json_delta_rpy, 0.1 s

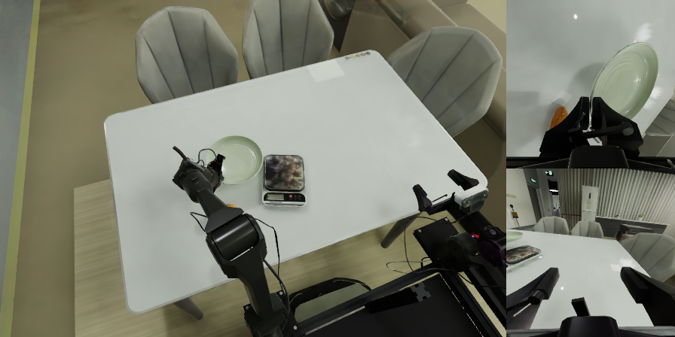R 178 -287 162, 99 3 -16, 5 -99 10, 98. L 420 308 86, 30 -34 -89, 60 -66 46, 3. Camera -43 339 925, 48 -16 -86, -31 -95 0

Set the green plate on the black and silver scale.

{"left": {"position": {"x": -10.5, "y": -19.6, "z": 0.0}, "rotation": {"roll": 0.0, "pitch": 0.2, "yaw": 0.7}, "grip": 0.00}}
